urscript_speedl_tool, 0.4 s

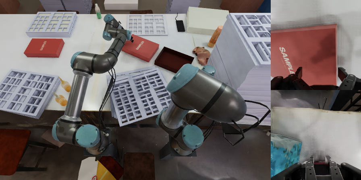R 435 960 510, 5 100 0, -100 5 -6, 32. L -62 929 1093, 51 85 15, -73 33 60, 87. Camera 984, -1 86 51, 100 1 0

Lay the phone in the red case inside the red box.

speedl(in_tool([-0.030, -0.003, -0.047, -0.03, 0.01, 0.00]), a=5) # right
rq_move(42) # right
speedl(in_tool([0.000, 0.000, 0.000, 0.00, 0.00, 0.00]), a=5) # left
rq_move(0) # left
